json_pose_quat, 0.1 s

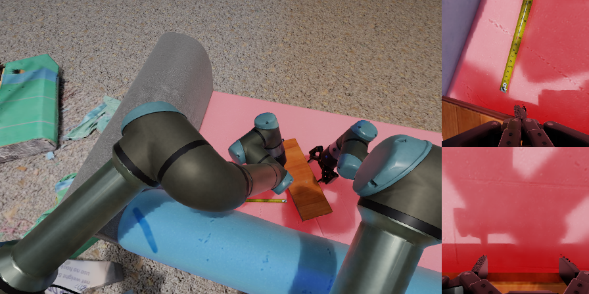R 681 -277 56, -11 20 -97, -86 -51 0, 87. L 604 -153 72, -27 -41 -87, 78 44 -44, 0. Camera 196 6 1024, 46 11 -88, 24 -97 0
{"right": {"position": [0.681, -0.277, 0.056], "rotation": [0.060, -0.862, 0.493, 0.100], "gripper": 0.087}, "left": {"position": [0.604, -0.153, 0.072], "rotation": [0.021, -0.465, -0.849, 0.250], "gripper": 0.000}}

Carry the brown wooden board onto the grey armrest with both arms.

{"right": {"position": [0.678, -0.269, 0.057], "rotation": [0.063, -0.860, 0.496, 0.105]}, "left": {"position": [0.609, -0.155, 0.081], "rotation": [0.013, -0.470, -0.846, 0.252]}}
